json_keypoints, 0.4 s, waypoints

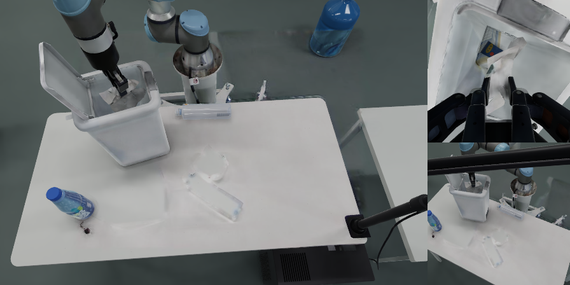R 487 13 337, 0 0 -100, 41 91 0, 27. Camera 813 479 952, -41 -20 -89, -42 91 -1
{"arm": {"points": [487.7, 13.7, 456.7, 477.7, -8.3, 336.8, 497.1, 34.9, 336.6]}}

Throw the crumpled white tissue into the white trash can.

{"arm": {"points": [485.4, 12.5, 449.8, 481.2, 3.0, 329.8, 489.4, 21.3, 329.7]}}
